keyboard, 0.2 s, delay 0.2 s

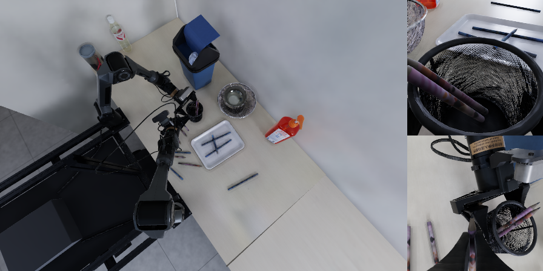R -130 757 293, 2 68 74, 84 -41 36, 6. L -56 844 372, 72 41 -56, -61 0 -79, 86. Camera 911, 0 97 26, 100 0 0

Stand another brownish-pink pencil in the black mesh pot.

R> d20 r14 w16 i6 e2 j6 x6 L> x16
